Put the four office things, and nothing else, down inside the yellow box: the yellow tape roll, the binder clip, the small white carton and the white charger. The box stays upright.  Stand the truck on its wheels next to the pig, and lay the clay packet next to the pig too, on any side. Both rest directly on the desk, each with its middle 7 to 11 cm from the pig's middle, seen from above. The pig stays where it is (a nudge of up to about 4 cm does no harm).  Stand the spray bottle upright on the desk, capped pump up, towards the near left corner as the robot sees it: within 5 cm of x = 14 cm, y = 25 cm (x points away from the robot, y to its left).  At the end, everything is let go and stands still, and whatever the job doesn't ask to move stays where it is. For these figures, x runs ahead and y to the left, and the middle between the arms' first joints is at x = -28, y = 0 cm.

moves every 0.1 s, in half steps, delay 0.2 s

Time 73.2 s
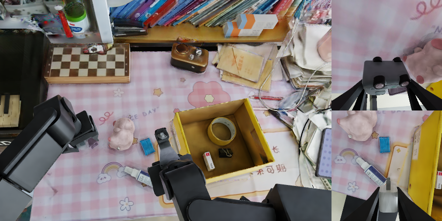C565 R510660284485592537593500536025e587608250 L454677300525596488587483546059e416609239

R614450587510496503490 L466552495500496502490
R625468598512500503490e576474456 L474544496500496500490
R606532577506506502490e549512460 L485538489
R586590557502512504490 L485526493
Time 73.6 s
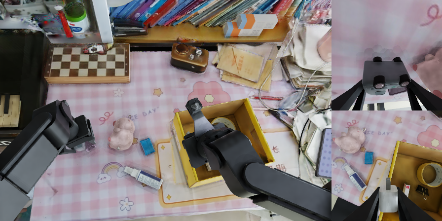C565 R526648300477588542588501548025e603601244 L450685301525596489589482541059e416609239

R549648512492508501490 L490512499
R532654499490508501490 L492506499
R513632493492504503490 L496504498
R499618490492504503490 L498504498e500490504
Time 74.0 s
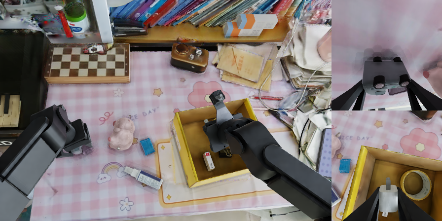C565 R539663311474585547589502545025e608606239 L447689300525596488589482542059e416611239

R501598488494500496490e474548494 L498504498e500488506
R507584489497496488490e474538496 L486506497500502506490
R503558490499498492490 L490500501
R502534496 L492500501
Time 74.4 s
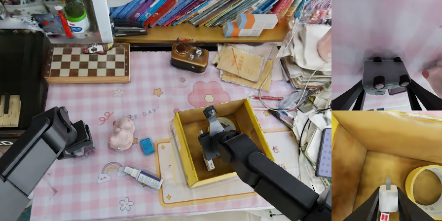C565 R539685310476586545589502545025e603615238 L449690299526596488588481543059e416611239

R502520496 L492500501
R501518490 L490500501
R499514490 L490500501
R497512490 L490500501
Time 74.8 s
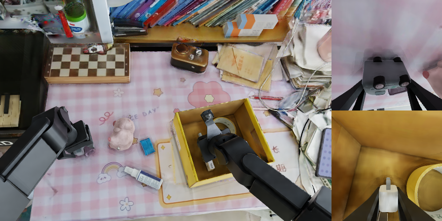C565 R540688311477586546590501544025e601618238 L449690299526596488588481543059e416610239

R497512490 L494500502
R497512490 L494500502
R497512490
R497510492
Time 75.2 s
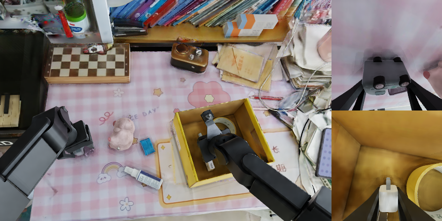C565 R540688311477586545590501545025e601618238 L449690299526596488589482542059e417610239

R498504496
hold
hold
hold
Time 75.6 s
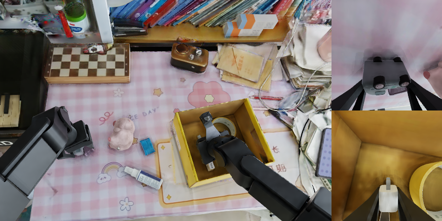C565 R540689310477586545589501545025e601618238 L448690299526596488589482542059e417610239

hold
R500500498500498498527 L500500500500500500524
R500500500500498498527 L500500500500500500524
R500498500500500500523 L500500500500500500521
R500496502500500500506
R498496502
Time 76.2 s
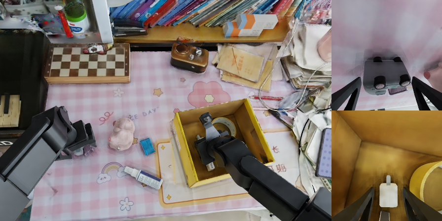C565 R540689309477587545589500546048e601618238 L448690299525596488589482543079e417610239

R500496502
R500496502
R500488502 L500492500504500500500
R500480502 L498484502508500501500
R498460502 L498458502518502501500
R498440500 L496436502528502502500
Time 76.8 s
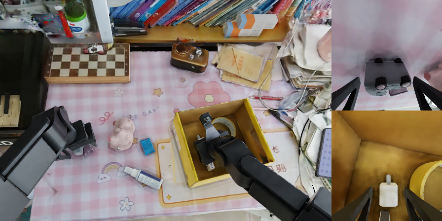C565 R540690309478587544589500545051e601618238 L448689300525596489589482543081e415610238

R488408505506496504500 L504426498544506503500
R495394508508496505500 L513432493553508510500
R502388506504500506500 L526452480555512512500
R500386502501500508500 L530474470553514514500
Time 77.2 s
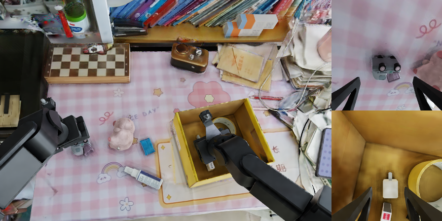C565 R539683308480588542589499545051e603615238 L444677303517597515589478540081e405609233

R498390502503500508500 L526484470551514518500
R500398500501500508500e527474492 L520484474550512522500
R502414496502500506500e523480492 L520490475548510522500
R502424498502500506500 L522498474546512524500e499554458
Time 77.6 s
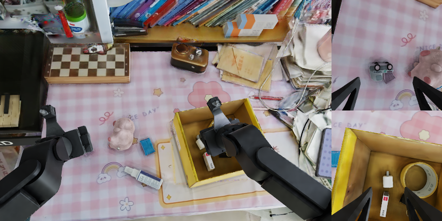C565 R540667309479589540590502543051e607609239 L446671302504585553595480525081e398615223

R504438496502500506500 L516514471538510523500e505554460
R506442500502502506500 L518528471531508516500
R500468500506496502500 L515538489517506507500
R494486504512492501500 L510552499502502494500
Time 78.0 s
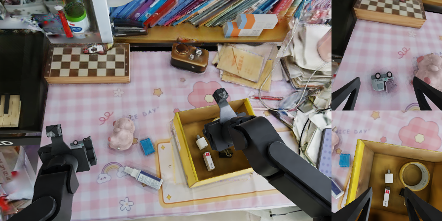C565 R541658308478590538591505541051e609606238 L447669301494560580599491515081e397624216

R492500501512492497500 L502546504498496494500
R492508499510494495500 L498538500496494494500
R491508493504494498500 L506518498
R493504491 L506510496
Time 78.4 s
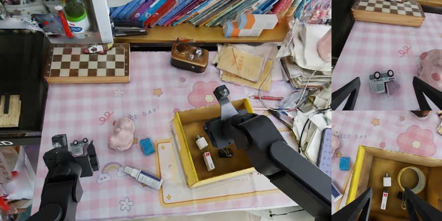C565 R541656311478587544590501543051e609606238 L447675301495555583599492512081e399628213

R494498494 L508508495
R494496494 L508508495
R494496494 L508508495
R494496494 L508508495
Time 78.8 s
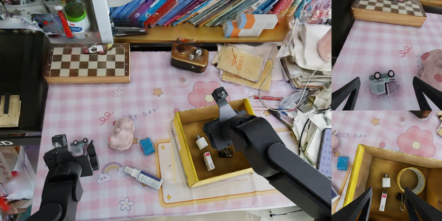C565 R541657311478587545589500545051e609606238 L447676301494555583599491512081e399629213

R496496494 L506506494
R496498494 L502502498
R496498494
R496496494
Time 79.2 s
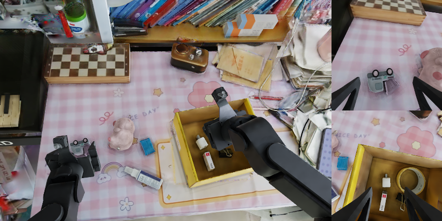C565 R541657311478587545589500545051e609606238 L448677301495556583599490513081e400630213

R496498494
R496498494
R496496494
R494498494
R494498494
R496496496
R496496494
R496498494
R496498494
R496496494
R496498494
R494498494
R494496496
R496496494
R498496496
R496498494 L496508500
R496496496 L490514499500500502500
R496498494 L488532499498498504500
R496496496 L488542503
R496496496 L494550504498496502500
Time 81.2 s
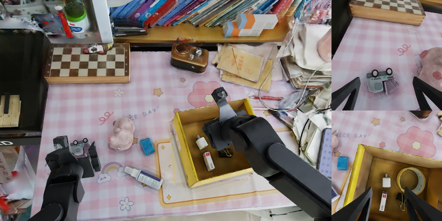C565 R540657311478587545589500545051e609606238 L448678301496555583599489512081e400631212

R496496496 L496548506
R498498496 L494540506
R498498494 L492532505
R496496496 L498520506
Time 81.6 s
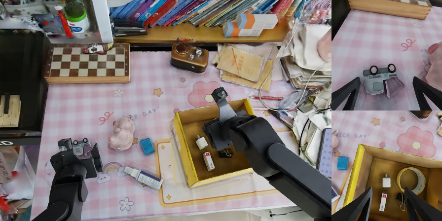C565 R540657311478587545589500545051e609606238 L448686302495556583599490513081e403634212

R494496496 L506512504
R494496496 L506506502
R496496496 L500502502
R496496496 L494502502
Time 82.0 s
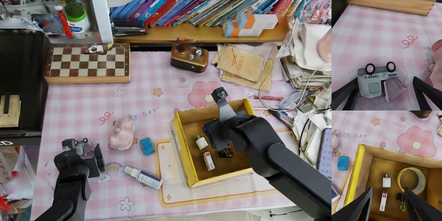C565 R540657310478587545589500545051e609606238 L450689303494556583598490514081e405635213

R496498496 L494502502
L494502502
L494502502
L496502502
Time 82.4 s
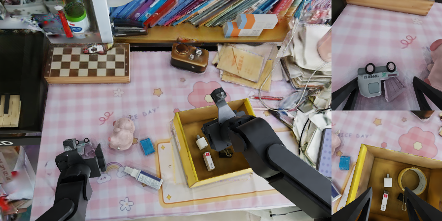C565 R540657310477587545589500546051e609606238 L450689303494556583598490514081e406635213

L496500502
hold
hold
hold
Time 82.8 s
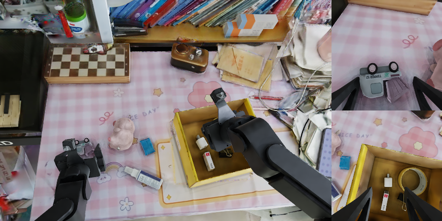C565 R539657310477587544589500546051e609606238 L449690303494556582598490514081e406635213

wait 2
R502500500500500498509 L498498502500500498460
R502500500500500498509 L498498502500500498460
R500498502500500500505 L498500500500500500460
L496500500500500500460
L498500500500500500460
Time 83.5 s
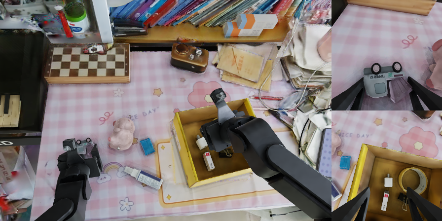C565 R539657310477587544589500546058e609606238 L449689303494556583598490514063e406635213

L498500500500500500460
L496488500
L496474500
L500446498492496493490
L510420501489492487490
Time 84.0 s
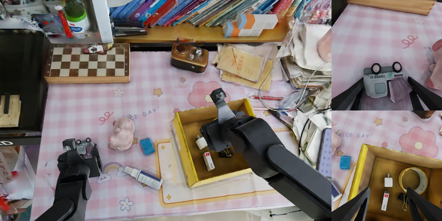C565 R539657310477587544589500546059e609606238 L449689303494557582598490515063e406635213

R492500497500498498500 L511414509482486475490
R485500491500494496500 L513432511471480464490
R462502477497484492500 L511454509469478465490
R441500465495476488500 L515464509469478465490
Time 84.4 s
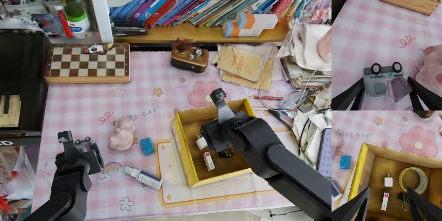C565 R539657309477587544589500546059e608606239 L451681300494572570594481527063e405631217

R411492461497468486500 L525474508467478463490
R393488455497462486500 L519478512465476463490
R393492451495460486500 L507484511463474465490
R401494452493462483500 L505486512463472465490e528492528
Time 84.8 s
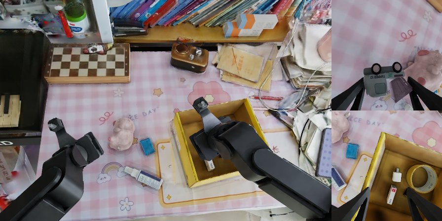C565 R530659302480591535581495559059e604605242 L454677299506588547582469548063e407628222

R405494454491464483500 L509490511463472465490e530492528
R403496454491462485500 L511494509463472465490
R409510459487466485500 L508494507460476467490
R417526461481470482500 L503496510460478471490
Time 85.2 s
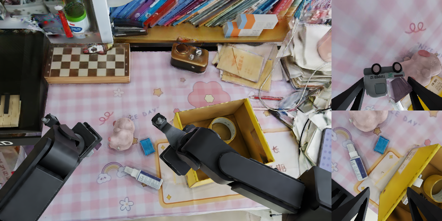C565 R513659292483596523562492578059e592604250 L457676299523595522562468571063e412625227

R435550479479478482500 L505502508460478473490
R451566490479484482500e411484529 L506510504460478473490
R480574502485494483500e430486521 L504524500464482477490
R500570520497500482500 L498536500467486485490
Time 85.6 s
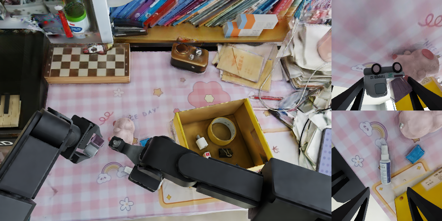C565 R496665280488599505541500591059e577604256 L460676299544590500544479587063e417620234

R506560521499504488500 L500548500481486488490
R503554514501502488500 L500554502495484492490
R502544506499502492500e467498505 L504538498497486490490
R498534502498502494500e471492506 L507532491495492492490
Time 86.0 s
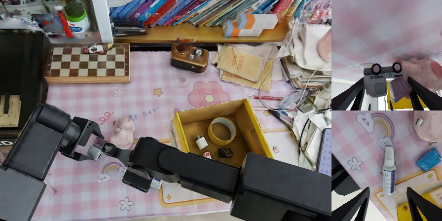C565 R494675281496600500538501593059e568603258 L460682300554584491534489593063e423616240

R505518510503502492500 L510514495498496494490
R500500522504502496500 L508502499
R500496520 L508500499
R501498518 L504500498
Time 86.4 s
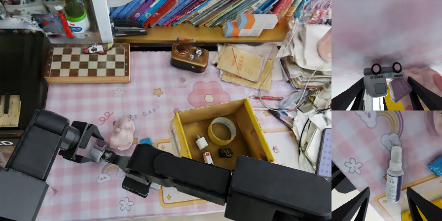C565 R494681278499600498537503593059e564604258 L460687299557582493528489595063e424618239

R501500516 L506498498
R501500516 L506498498
R501500516 L504500498
R499500512 L504500498
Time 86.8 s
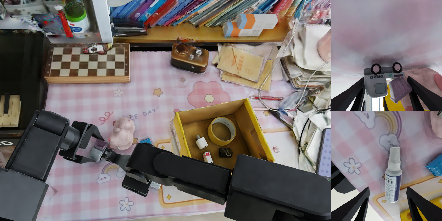C565 R494681279499600498537502593059e564603258 L460688299557582493528489595063e424618239

R499500508 L504500498
R500500504 L506500498
L506500498
L506498498
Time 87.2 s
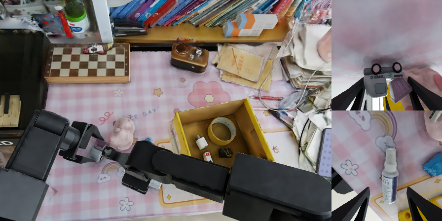C565 R494681281500600499538501593059e563603258 L460688299557582493528489595063e424618239

L506498498
L504500498
L504500498
L504500498
L506500498
L506498498
L506498498
L506500498
L504500498
L504500498
L506500498
L506500498
L506498498
L506498498500500498517
L506500498500500498517
L504500498500500498515
L504500498
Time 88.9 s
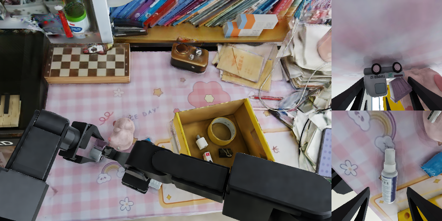C565 R494681281500600499538501593059e563603258 L460688299557582493528489595070e424618239

L504500498
L504500498
L504500498
L502486498
L498472500
R500506500 L487434507
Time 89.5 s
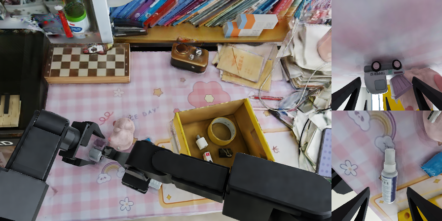C565 R494681281500600499538501593059e563603258 L460687299557582492528490596078e424618238

R500510500 L475404508
R500524500e488496501 L423398504512502505500
R500536498e484504501 L394398498520502506500
R504540498498502498500 L367426480521502512500
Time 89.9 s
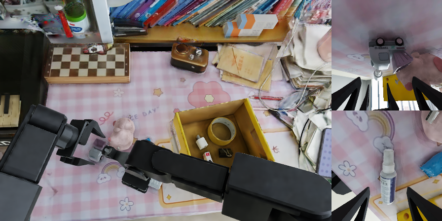C565 R493683282499600500538500593059e562603258 L458674298560580491528490595078e416616235

R500538500 L364450467519504514500
R502538496 L382464465515504511500
R503540488 L395476462513504511500
R503530488 L418482467509504511500
